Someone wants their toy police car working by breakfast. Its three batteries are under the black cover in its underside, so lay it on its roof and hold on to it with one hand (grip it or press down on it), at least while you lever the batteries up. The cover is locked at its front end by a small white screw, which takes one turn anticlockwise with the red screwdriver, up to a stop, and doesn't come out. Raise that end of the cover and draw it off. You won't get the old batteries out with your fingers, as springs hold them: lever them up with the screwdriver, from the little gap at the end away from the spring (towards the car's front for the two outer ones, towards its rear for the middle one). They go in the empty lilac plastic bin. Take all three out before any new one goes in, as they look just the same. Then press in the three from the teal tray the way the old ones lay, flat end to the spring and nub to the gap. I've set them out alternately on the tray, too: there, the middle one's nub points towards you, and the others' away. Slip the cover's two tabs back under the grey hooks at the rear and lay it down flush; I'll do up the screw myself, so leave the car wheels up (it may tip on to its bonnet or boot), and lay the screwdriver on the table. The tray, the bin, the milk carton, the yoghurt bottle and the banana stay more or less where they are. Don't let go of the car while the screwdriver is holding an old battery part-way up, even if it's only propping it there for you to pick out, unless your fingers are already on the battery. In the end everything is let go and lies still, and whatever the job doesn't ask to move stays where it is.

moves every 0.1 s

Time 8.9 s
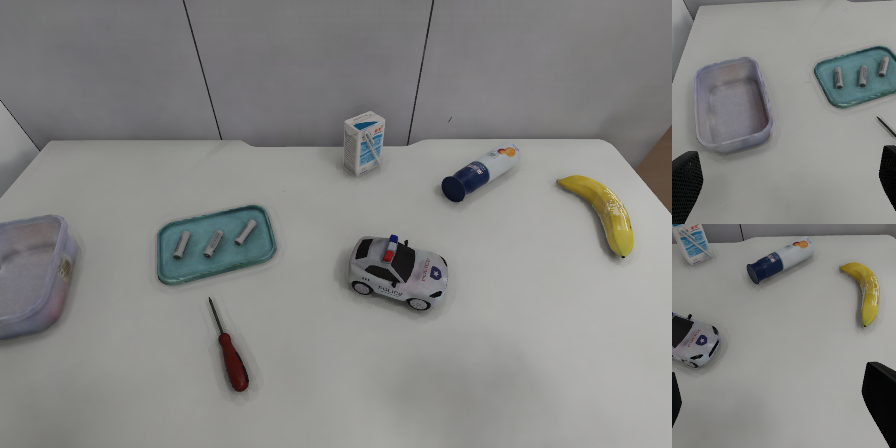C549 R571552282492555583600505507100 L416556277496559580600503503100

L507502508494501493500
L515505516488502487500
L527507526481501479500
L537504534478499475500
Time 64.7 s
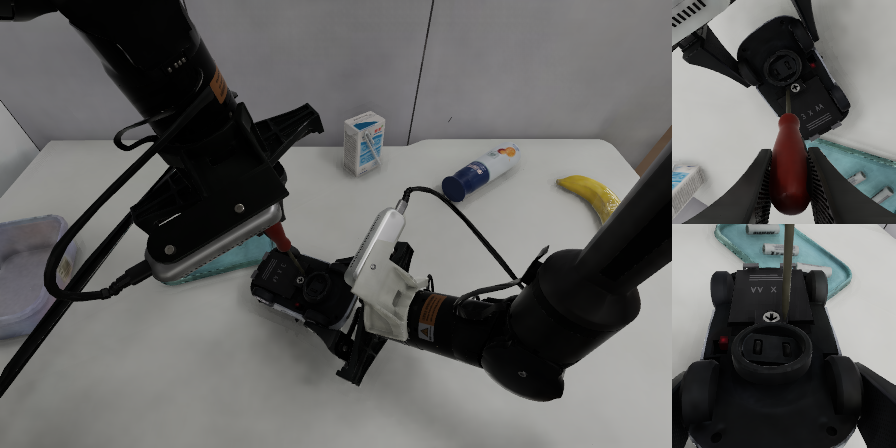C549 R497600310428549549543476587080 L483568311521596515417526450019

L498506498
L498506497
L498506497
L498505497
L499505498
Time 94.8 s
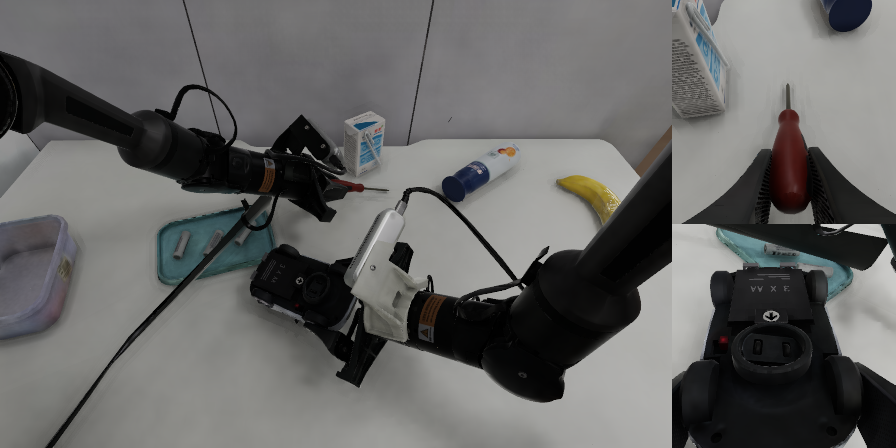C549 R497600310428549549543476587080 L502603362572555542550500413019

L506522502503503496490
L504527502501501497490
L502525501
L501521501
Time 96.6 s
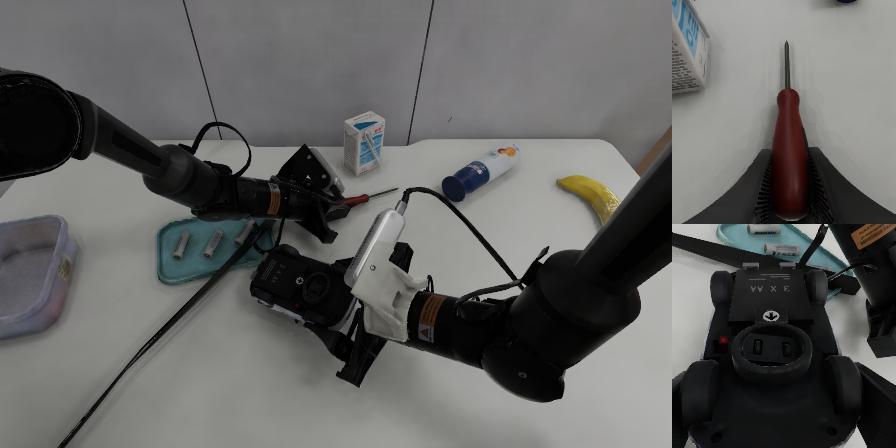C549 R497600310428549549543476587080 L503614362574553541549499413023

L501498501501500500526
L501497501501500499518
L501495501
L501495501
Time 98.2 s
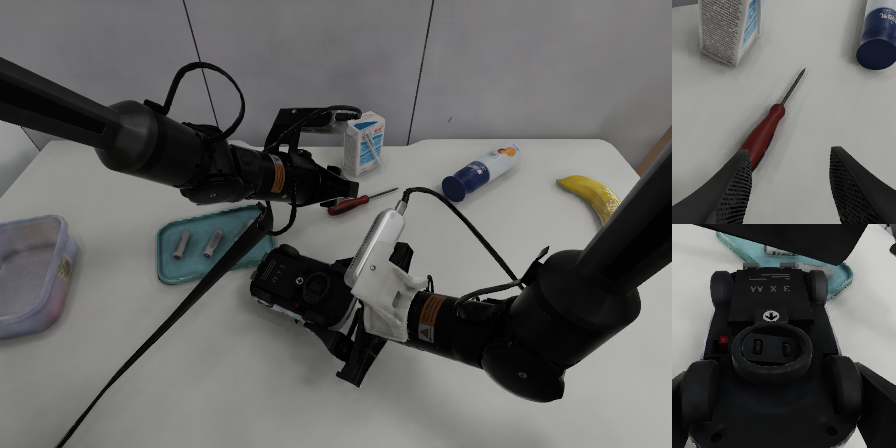C549 R497600310428549549543476587080 L500595354556563553582464456044

L491491476474467493495
L490491474474467492495
L488491471474468492495
L487491469474468492500
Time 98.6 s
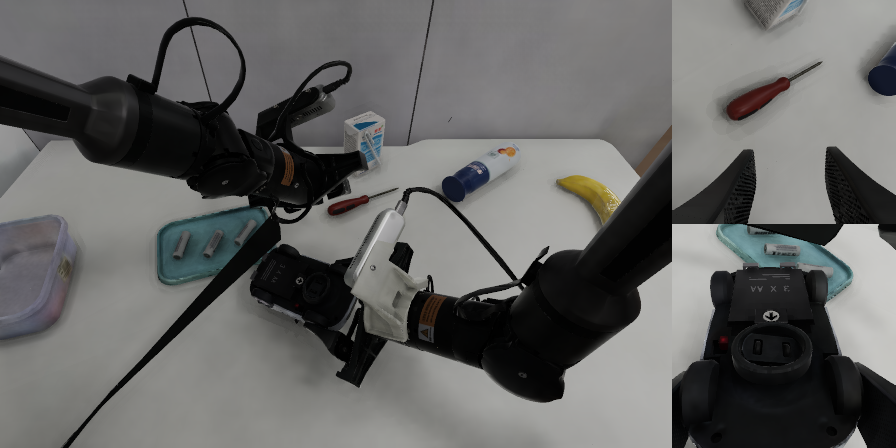C549 R497600310428549549543476587080 L498590346544573553586449499038

L486487467473468494500
L485484466473468494500
L485483464472469495500
L485485462472470495500
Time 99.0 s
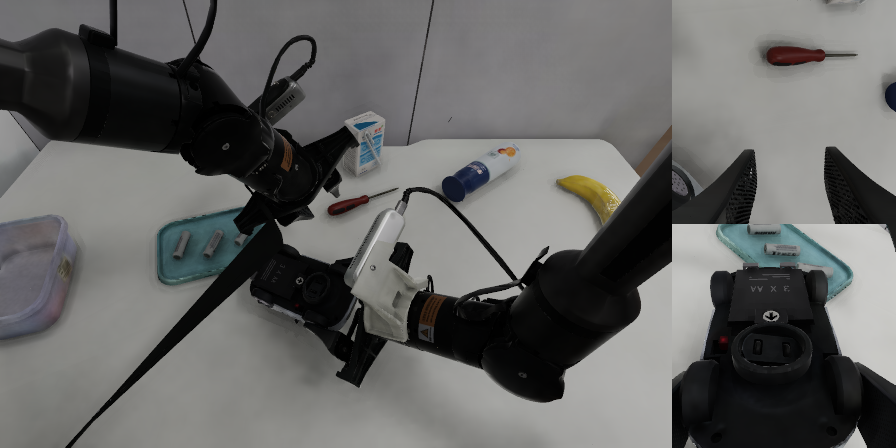C549 R497600310428549549543476587080 L494585335532584544575449543038

L484496456471471496500
L483507451470472498500
L484513451471474499500
L484517452471476501500
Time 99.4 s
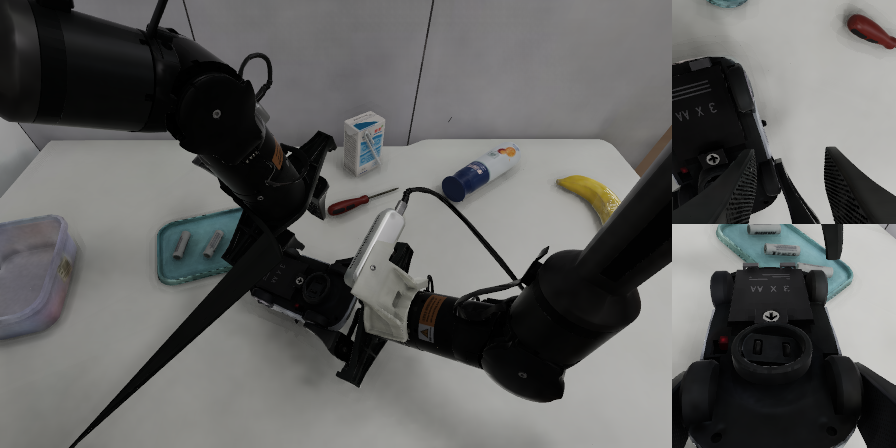C549 R497600310428549549543476587080 L490585322526593526553464577038

L486521464478482502500
L489525474485488502500
L493519485492494502500
L495513492496498502500
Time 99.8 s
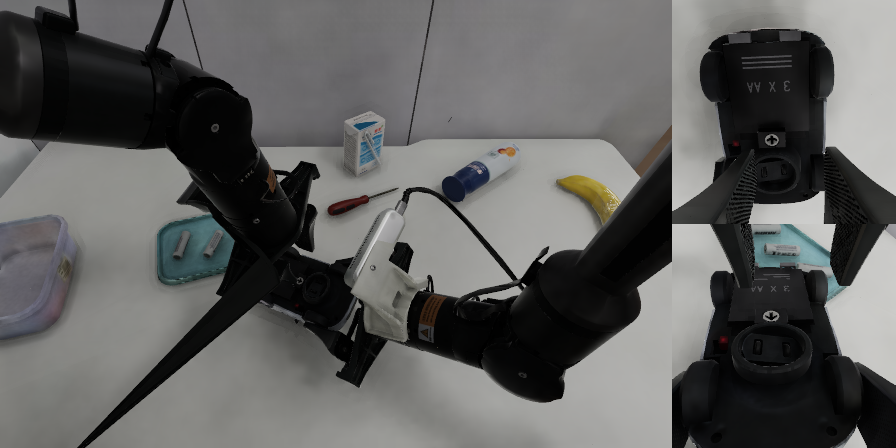C549 R497600310428549549543476587080 L488590314523596515543476587038

L497508496
L497506497
L497506497
L497506497
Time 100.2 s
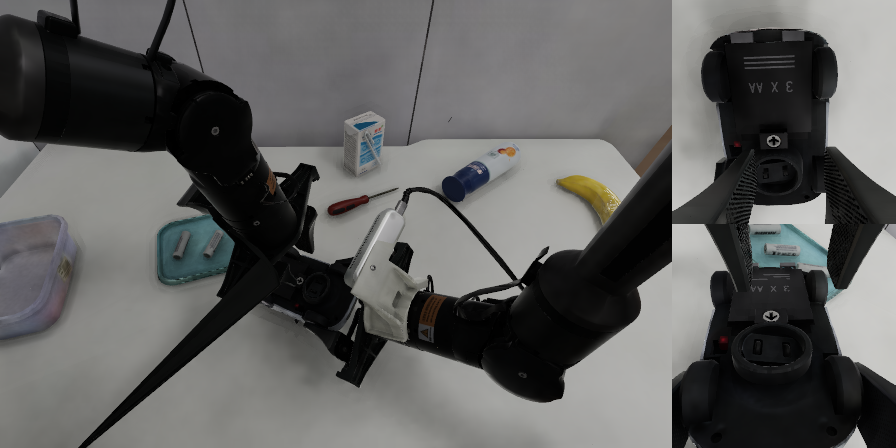C549 R497600310428549549543476587080 L488590314523596515543477587038

L497506497
L497504498
L498502499
hold
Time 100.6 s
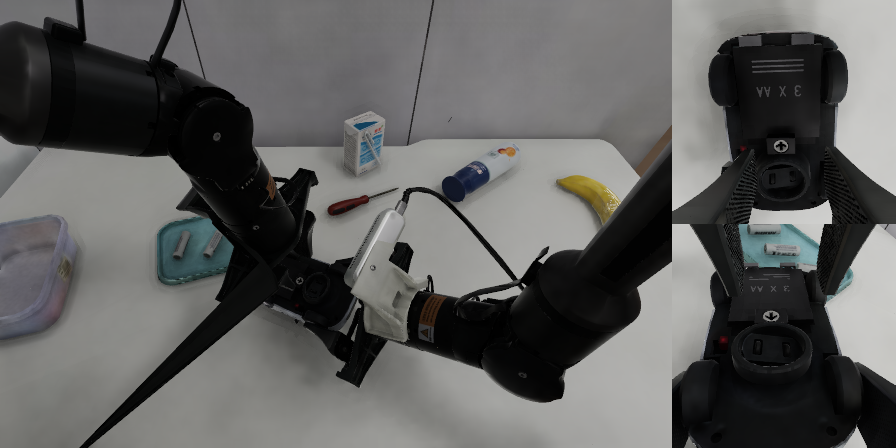C549 R497600310428549549543476587080 L487592314522597514543478588038

hold
L500508499
L500515498501499500500
L501517499
L503515500
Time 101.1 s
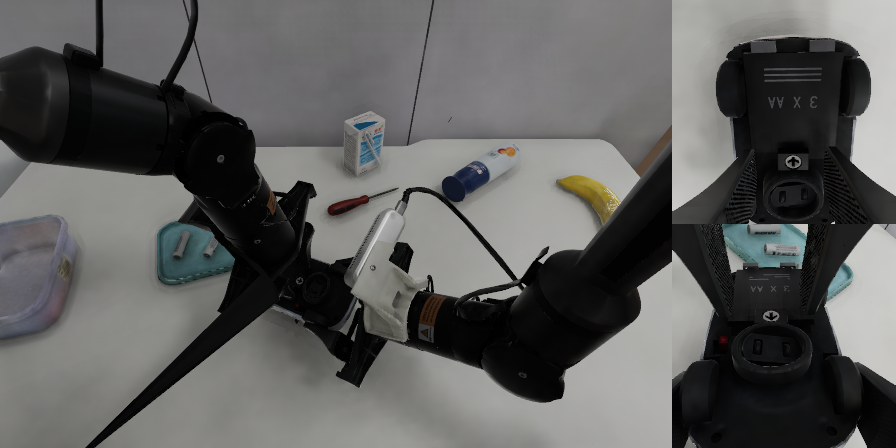C549 R497600310428549549543476587080 L487596313522597513541479588038

L504512502
L505510503
L504506502
L503503501
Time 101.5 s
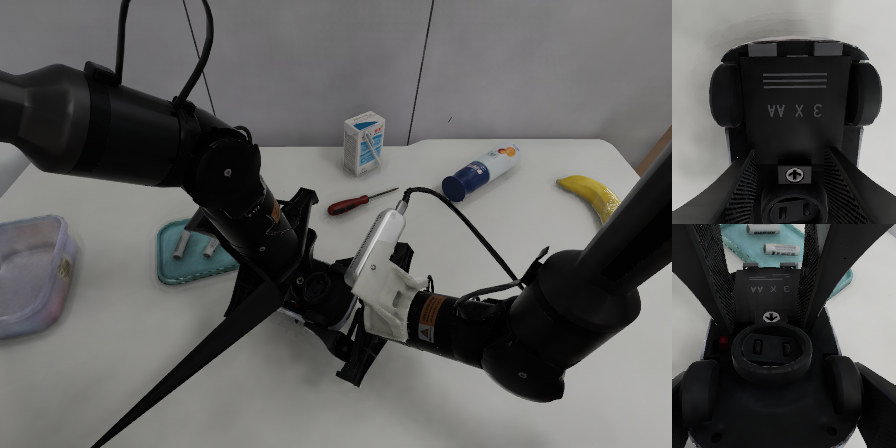C549 R497600310428549549543477587080 L487598313522597514541478588038

L503503501
L503503501
L503503501
L503503501
L502503501
L502503501
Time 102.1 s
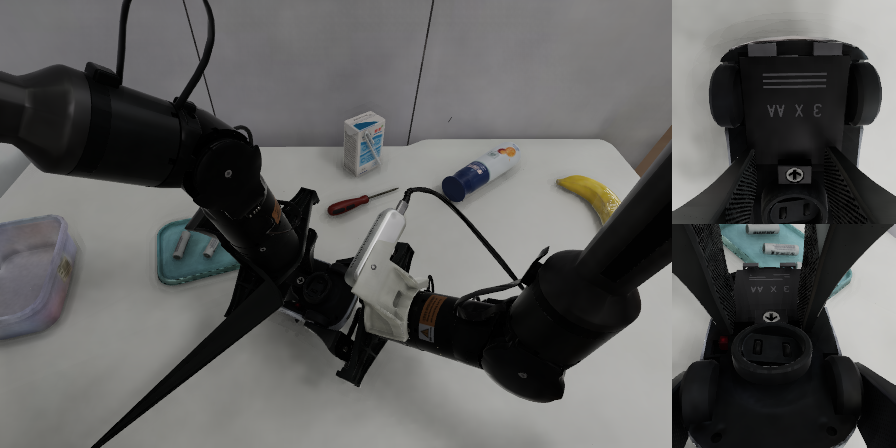C549 R497600310428549549544477587080 L487598313522597514542478588038

L502502501
L502502501
L502502501
L502502501
L502502501
L502502501
L502502501
L502502501500500500476
L502502501500500500476
L501502501500500500487
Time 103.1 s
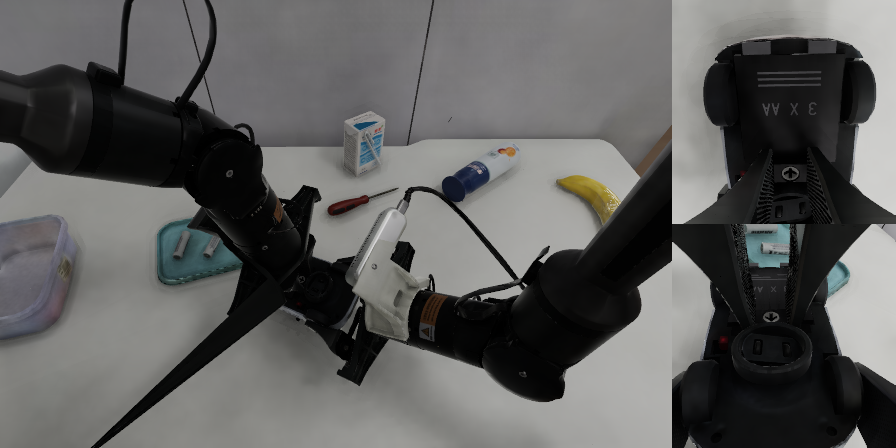C549 R497600310428549550544476587080 L488598314523596515542476588018

L499504498
L499503498
L499503498
L499503498499500501506
L499503498
L499503498
L499503498
L499503498
L499503498
L499503498
L499503498
L499503498
L499503498
L499503498
L499503498
L499503498
L498500498497501497500
L497497498495502493500
L496494497493503489500
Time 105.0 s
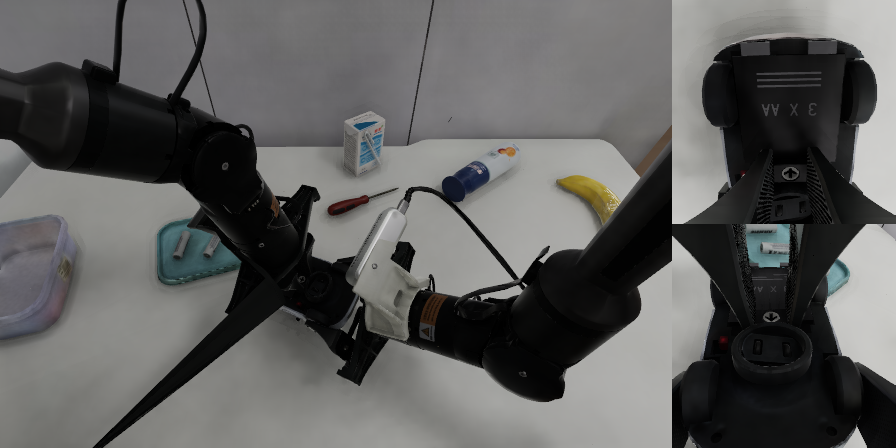C549 R497600310428549550544476587080 L488598314527596512542477588018

L495492497492503487500
L495491496493503487500
L497491495494503489500
L500491493495502491500
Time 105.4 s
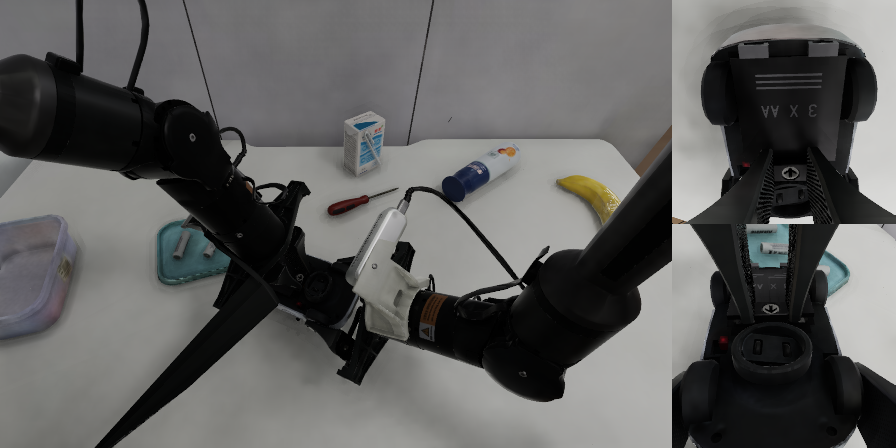C549 R497600310428549550544476587080 L488597314539592506542476587018

L503491492495502493500
L502492492497501496500
L502493493497501498500
L502493494
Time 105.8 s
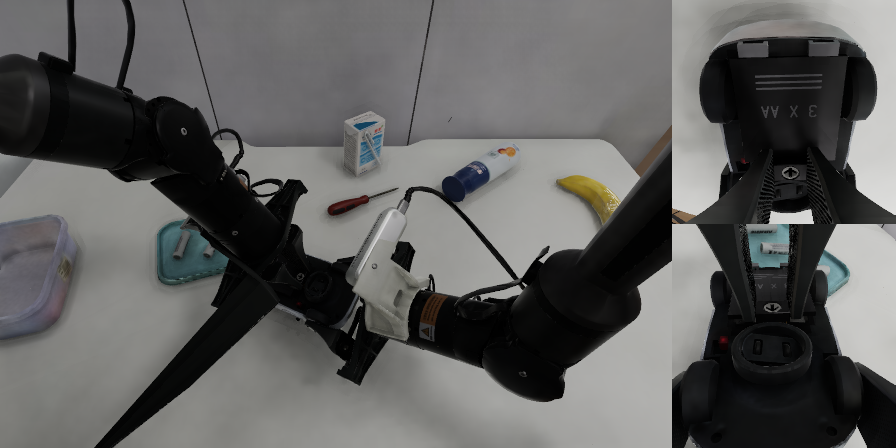C549 R497600310428549550544476587080 L488596314542591505541476588018

L502493493
L501488493
L500483492
L498475492499500500500
L496468492
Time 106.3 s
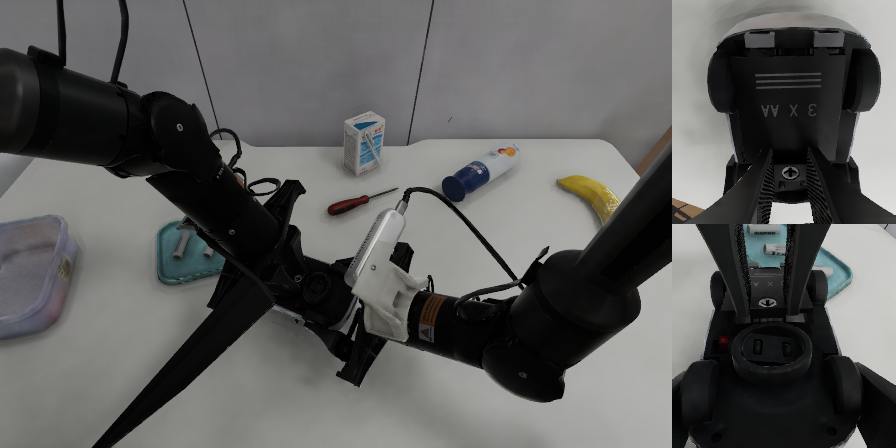C549 R497600310428549549543476587080 L487594312542591503541479589018

R502500502 L488469487503507503500
R502500502 L480475482505513505500
L465488471506523511500
L453500461506530516500
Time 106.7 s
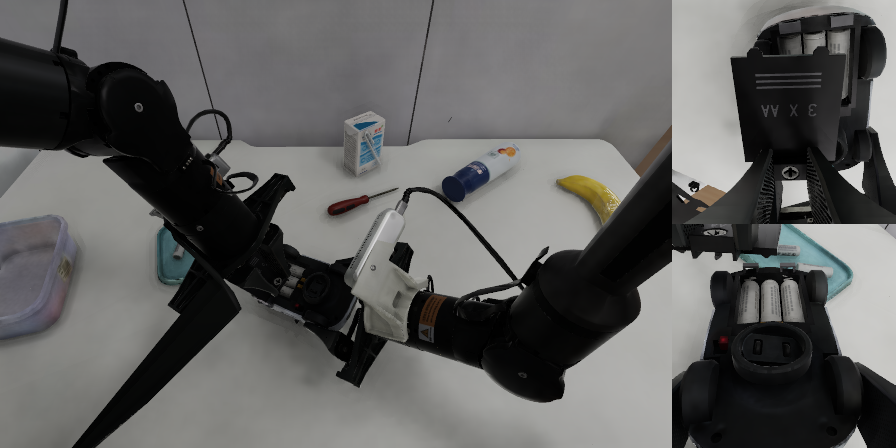C549 R497600310428549549543476587080 L481589305535594501555479580018

L447513457506535518500
L446521459505537519500
L453531469504538518500
L460537477504539516500
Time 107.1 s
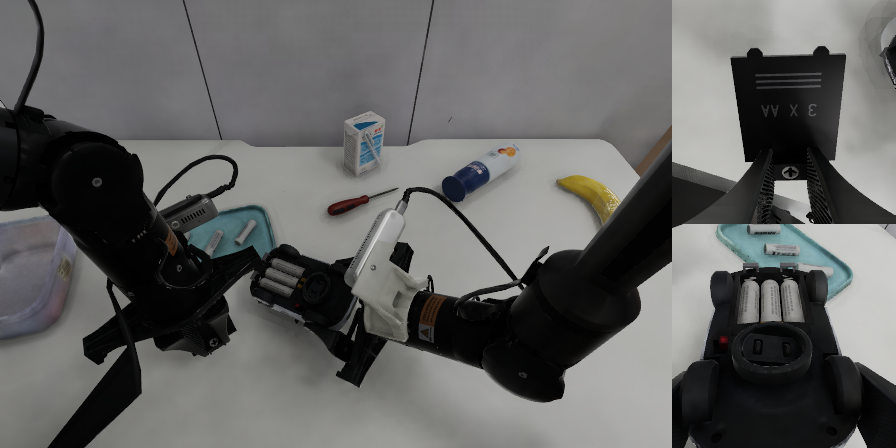C549 R497600310428549549543476587080 L464597292513599493586492551018

L471536487503534512500
L480535493503528509500
L490530500503517504500
L496526503503509501500
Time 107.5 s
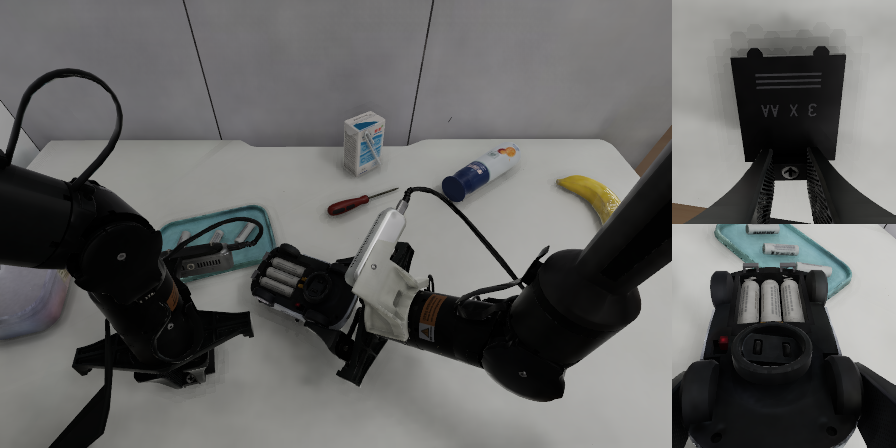C549 R497600310428549549543477587080 L458609288501600492597501525018

L500519504502504500500
L501514504
L500507503
L500502503
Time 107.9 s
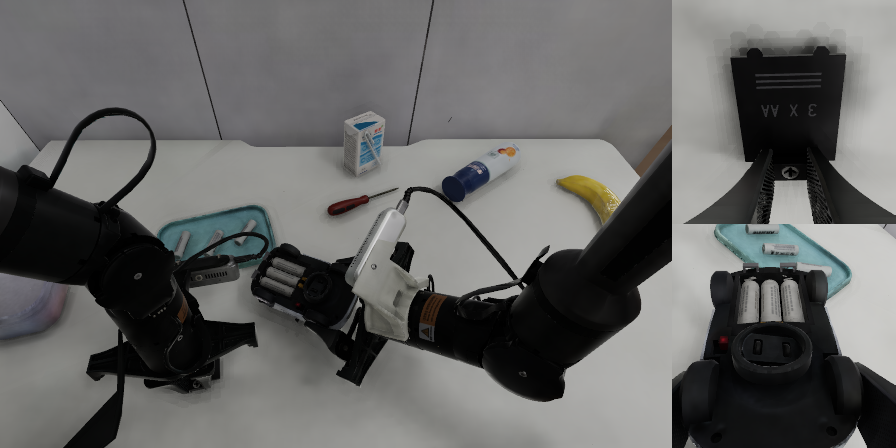C549 R497600310428549549543477587080 L458614288500600492597501523018

L499499502
L499499502
L499500502
L499500502
L500499502
L500499502
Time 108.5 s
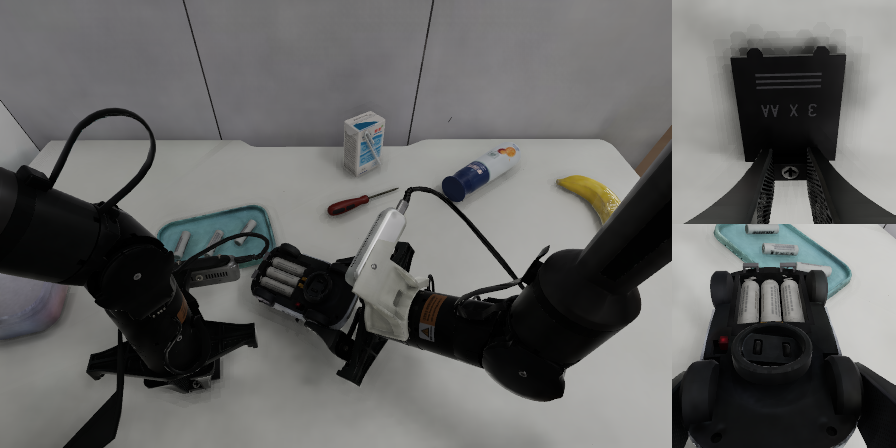C549 R497600310428549549543477587080 L458614288501600492597501522018

hold
hold
hold
hold
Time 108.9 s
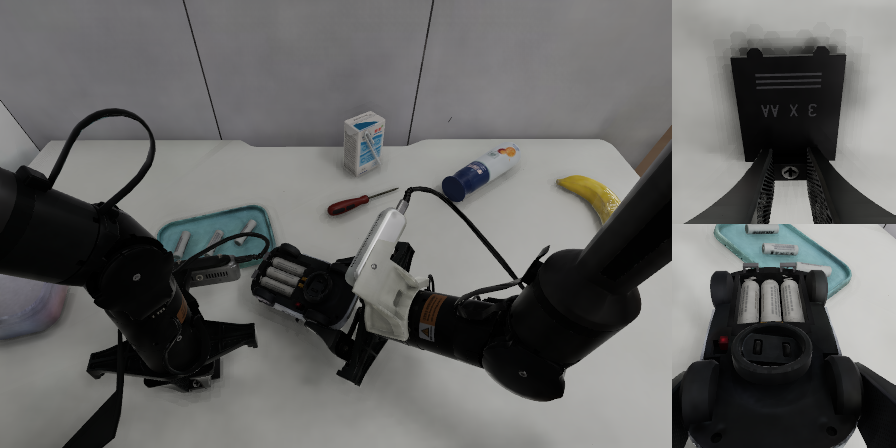C549 R497600310428549549543477587080 L458614289501600493598501522018

hold
R501500501498500502490 L500500500501499499519
R502501502495501503490 L500500500501499499519
R503501504493501504490 L500485503501500499511
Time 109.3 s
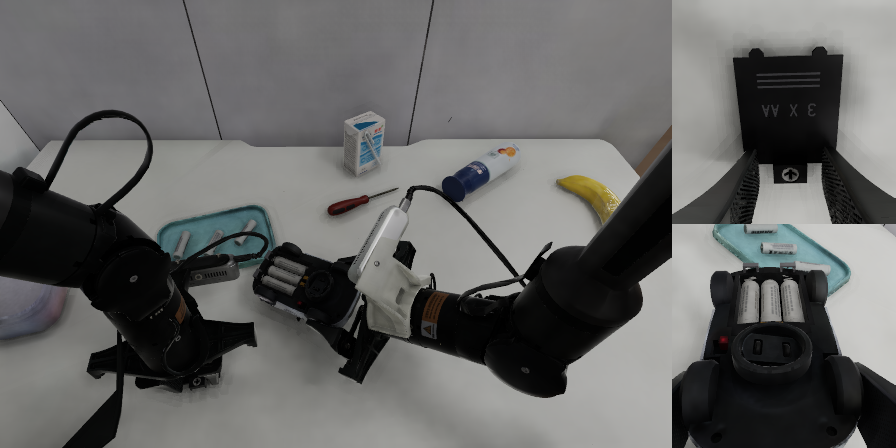C549 R498601311427549548544479587080 L458614289502600495598499522035

R503501504492501505490 L500470505502502499500
R502502504492501505490 L504458524511508497500
R502502504492501505490 L508453542519515494500
R500501502494501503490 L513453557525518493500
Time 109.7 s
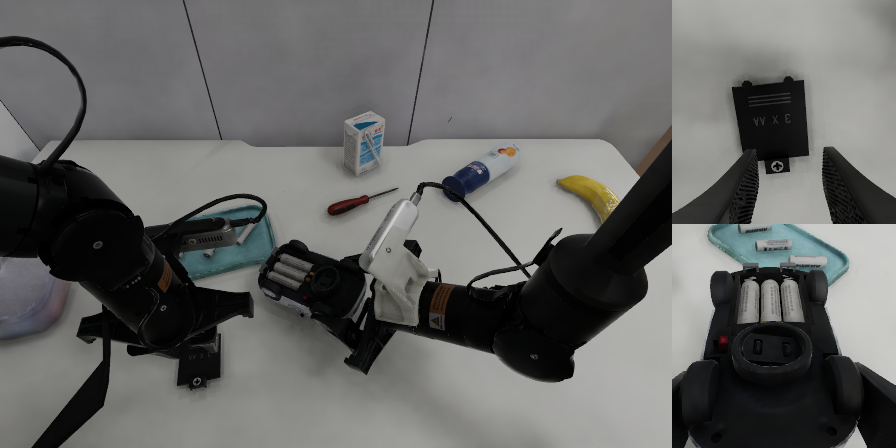C549 R499601312426549546547489588080 L459602297506600507599493512036

R499501501496500502490 L515454565527520494500
R498500500 L521462571528519495500
R497500500 L526469575528519495500
R497500499 L532479577527518496500
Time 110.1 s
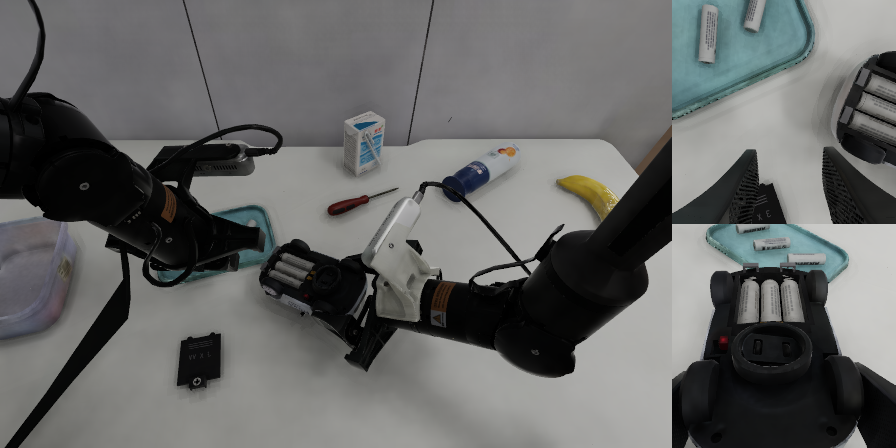C549 R499601312426549545548492588080 L465592320516593534599487489036

R497500499 L535487576526517497500
R498500499 L539495574525518496506
L542499572525519495506
L547504566524524493506
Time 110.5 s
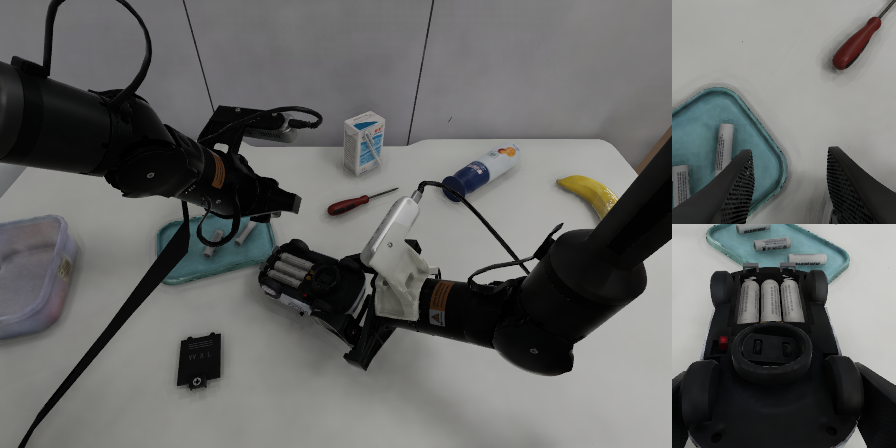C549 R499601312425549545547492588080 L476592343528580553593490465042

L551507561524528491500
L551506546522533490500
L550504533521537491500
L544501519518538492500
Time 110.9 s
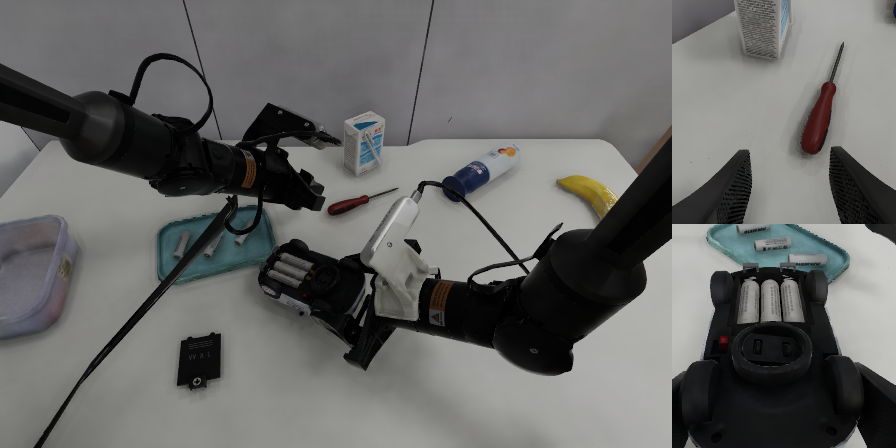C549 R499601312425549545547492588080 L491597358554564554573495432044

L539500511516536492500
L529505507511526493500
L522511506508518495500
L513508505505509497500
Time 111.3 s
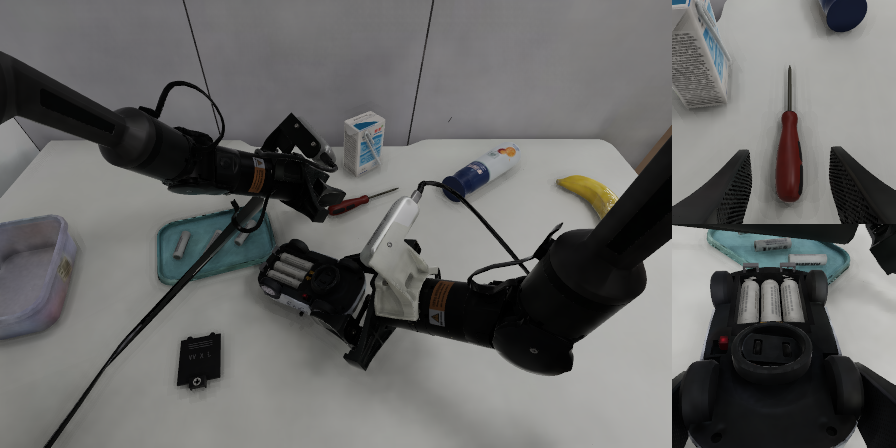C549 R499601312425549545547492588080 L499601359572555541551498414044

L507501504504504498500
L504495504503502498500
L503493505
L503494506
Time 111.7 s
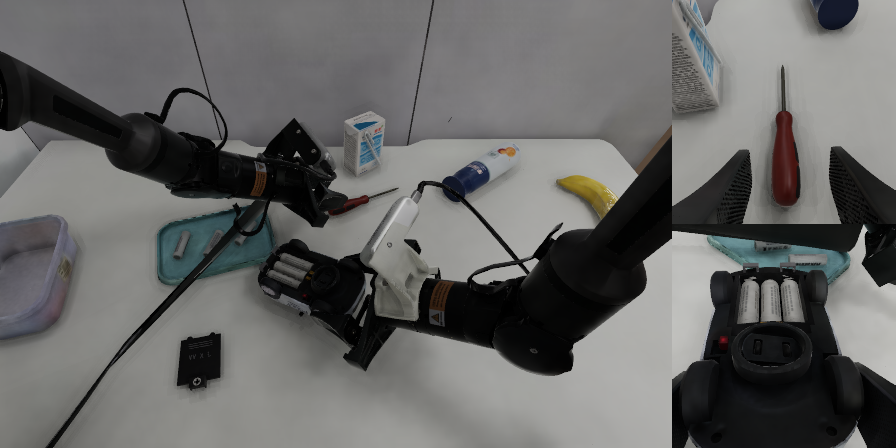C549 R499601312425549545547492588080 L500602359574554540548499412044

L503495505
L502496504
L501498502
L501499501
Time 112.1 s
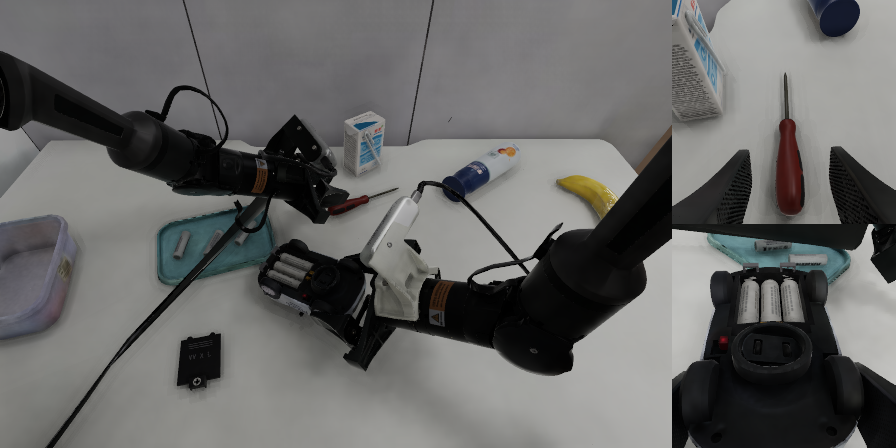C549 R499601312425549545547492588080 L500601360574553541548500412044

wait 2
L503509503
L507519505
L508524505500499500500
L509525503
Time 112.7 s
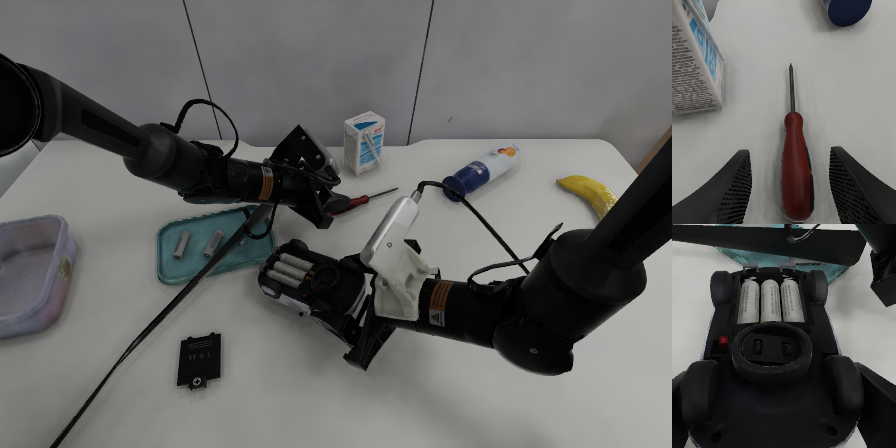C549 R499601312425549545547492588080 L502607362574553541549499413044

L509519501
L508514500
L507511500
L506510500
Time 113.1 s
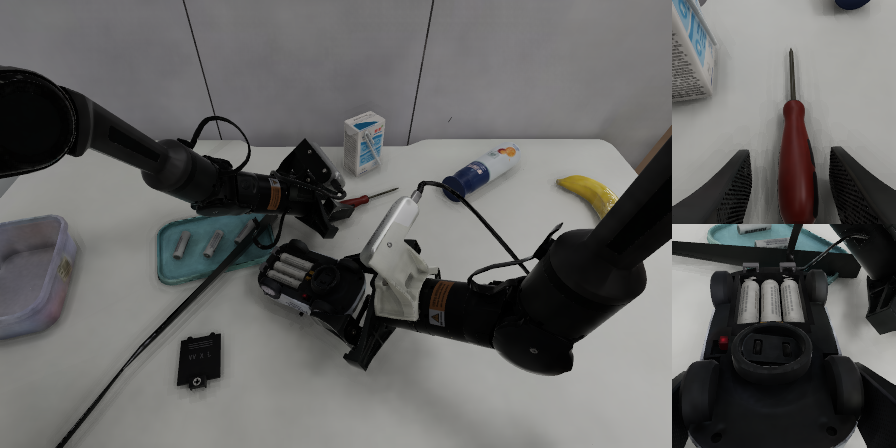C549 R499601312425549545547492588080 L503613363574553542549500413044

L505507499
L504503498
L504500498
L504499498
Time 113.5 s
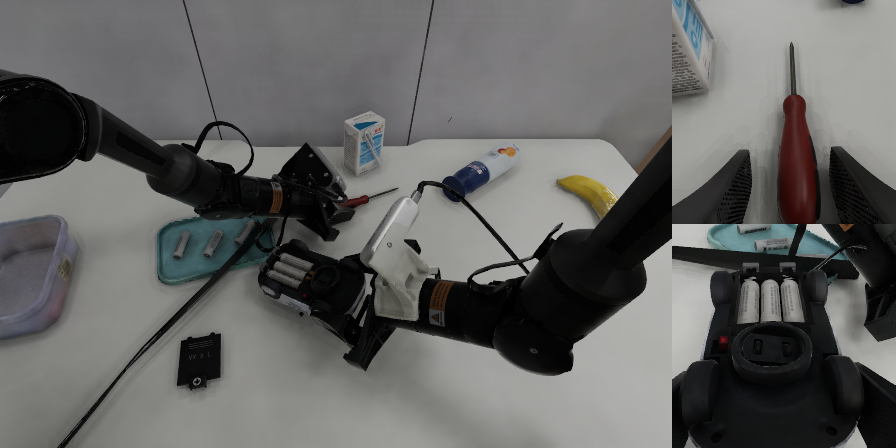C549 R499601312425549545547492588080 L503614363574553542550500413044

L503499498
L502499498
hold
hold
hold
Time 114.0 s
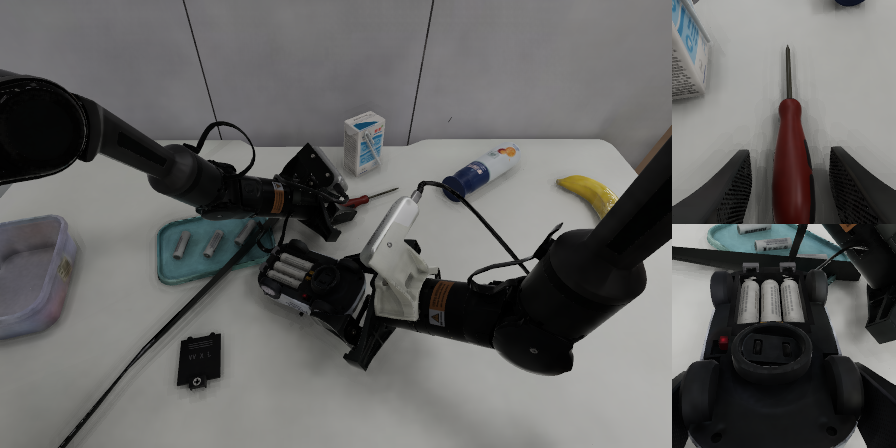C549 R499601312425549545547492588080 L504614363574553542549500413044

L500500500500500500460
L500500500500500500460
L500500500500500500471
L500500500500500500482
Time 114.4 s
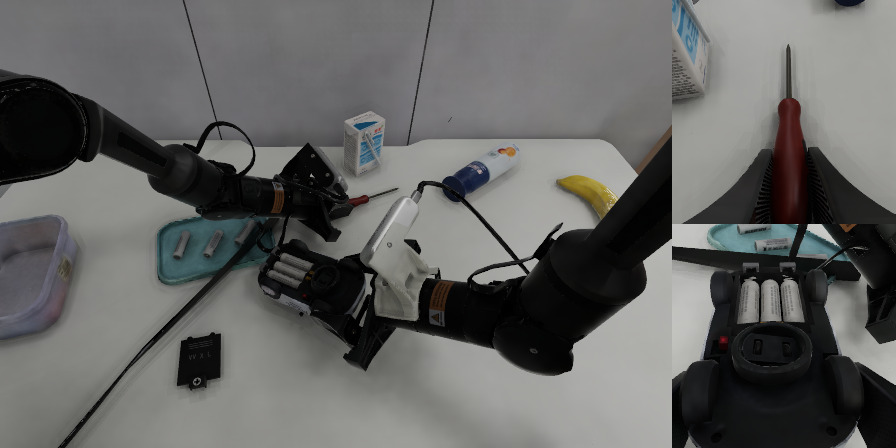C549 R499601312425549545547492588080 L504614363574553542549500413019

L500500500500500500482
L500500500500500500482
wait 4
L500487499
L500473499
L494463496
L486461493
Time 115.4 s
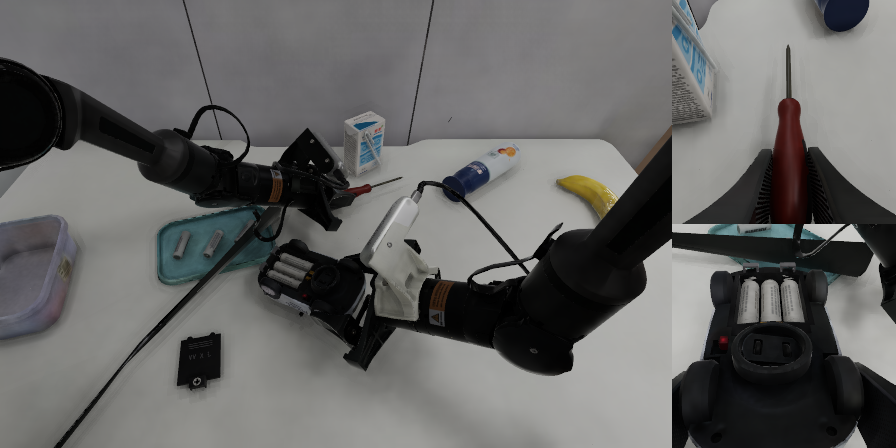C549 R499601312425549545547492588080 L505605362575551541548500412019

L474471483492490502490
L464481477485480503490
L459487473480471503490
L459488471478466503490
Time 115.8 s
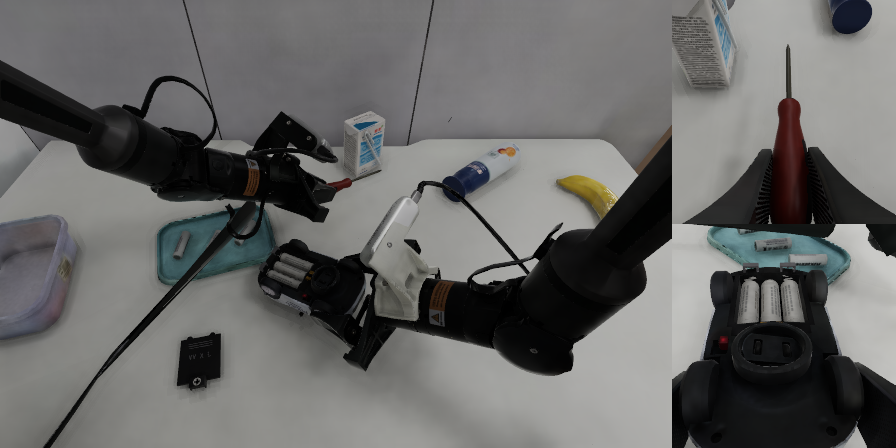C549 R499601312425549545547492588080 L495597354565559547564489424019

L465488475478464500490
L470489480478463497490
L477490486478462495490
L482491489477462494490
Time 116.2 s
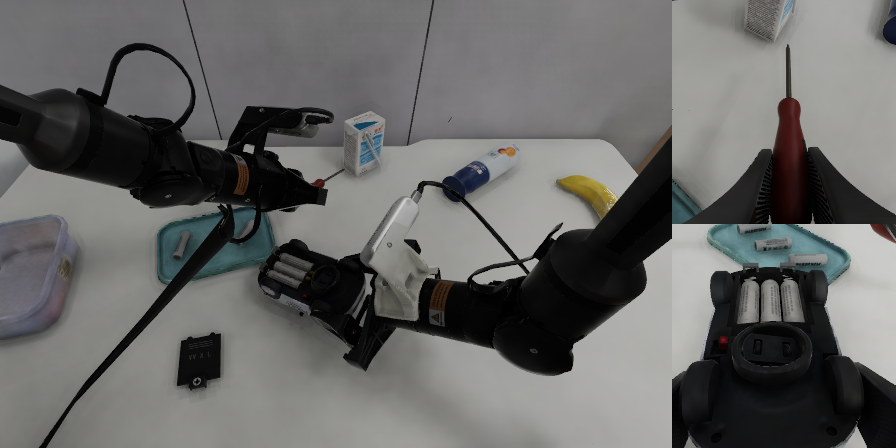C549 R499601312425549545547492588080 L487593348547569555587473459019

L487490491476463493490
L491487494476464491490
L495482494476465489490
L497480492476467487490
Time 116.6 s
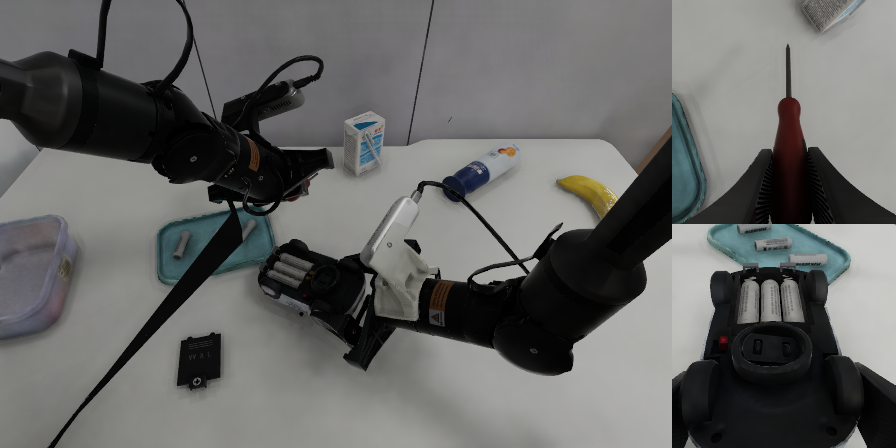C549 R499601312425549545547492588080 L486589346533579552591459504019

L499478488474469486490
L500476486473470485490
L501473482472472483490
L500472480472473482490
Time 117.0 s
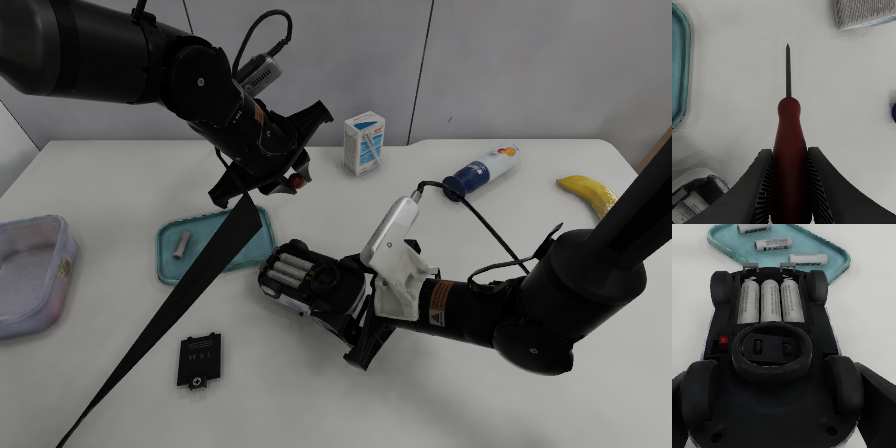C549 R499601312425549545547492588080 L487581342532586539575451545019

L499471476471475481490
L500470474470477481490
L500470469468478481490
L499471466467479482490
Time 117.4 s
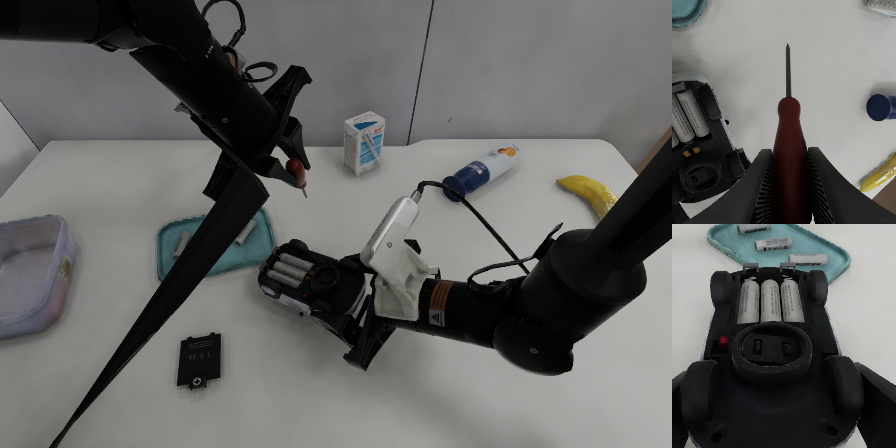C549 R499601312425549545547492588080 L488572334543588521548458577019

L498477462466481484490
L497483461465482486490
L496490463467486490490
L495495465469488493490
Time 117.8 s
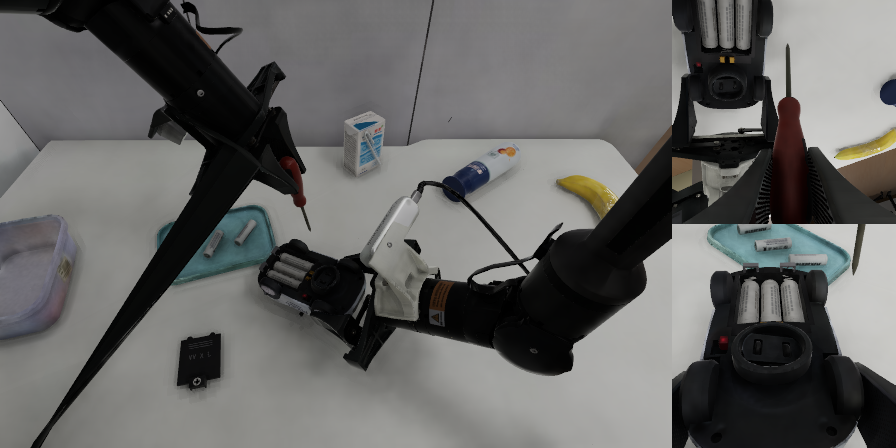C549 R499601312425549545547492588080 L488567324554584502526481595019

L496505475479493496490
L497513484488497499490
L498512490494499500490
L497508493496500500490
